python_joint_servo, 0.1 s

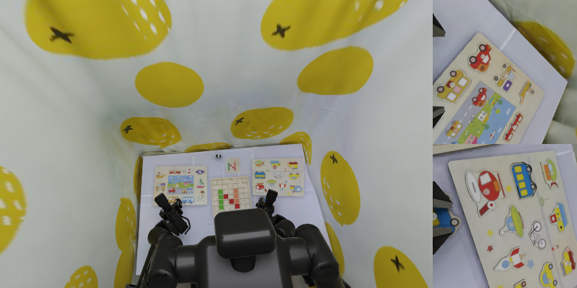R joints 35 -23 19 -132 -52 27 -65, 238 -200 26, 52 -25 -82, -42 -91 1, 24. L joints 43 28 4 -144 72 30 71, 239 306 91, 47 33 -82, 58 -82 0, 79. Camera 51 57 1249, 41 -1 -91, -7 -100 -2
right.servo_j([0.615, -0.394, 0.337, -2.308, -0.910, 0.474, -1.143])
right.gripper.move(0.024)
left.servo_j([0.759, 0.488, 0.075, -2.514, 1.253, 0.530, 1.244])
left.gripper.move(0.079)

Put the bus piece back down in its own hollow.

right.servo_j([0.609, -0.391, 0.339, -2.299, -0.908, 0.472, -1.140])
right.gripper.move(0.014)
left.gripper.move(0.080)
